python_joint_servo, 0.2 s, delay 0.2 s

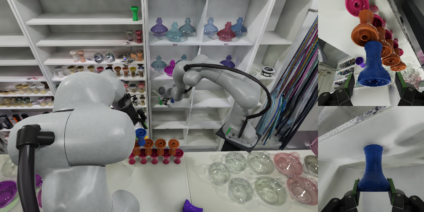R joints 19 70 -27 -88 -55 151 -46, 675 -640 76, 22 -72 -66, 96 29 0, 54. L joints 16 0 -56 -124 -26 101 -41, 267 111 456, -52 -11 -85, 20 -98 0, 80. Camera -206 473 1136, 53 -55 -65, -72 -69 0
right.servo_j([0.330, 1.226, -0.469, -1.534, -0.967, 2.630, -0.794])
right.gripper.move(0.054)
left.servo_j([0.282, 0.002, -0.986, -2.161, -0.451, 1.767, -0.715])
left.gripper.move(0.080)

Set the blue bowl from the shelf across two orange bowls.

right.servo_j([0.375, 1.166, -0.466, -1.602, -0.971, 2.614, -0.781])
right.gripper.move(0.014)
left.servo_j([0.319, -0.047, -0.959, -2.106, -0.435, 1.693, -0.693])
